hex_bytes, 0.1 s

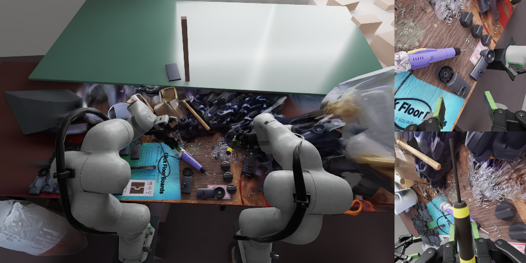R 215 1051 626, -63 72 30, 62 69 -37, 26. L -124 1044 577, 56 77 -30, 57 -62 -54, 65. Camera 1260, 0 83 55, 100 1 0

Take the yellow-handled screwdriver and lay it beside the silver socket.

74673B8D083C7B779AFE789A8C083E75A87772A450
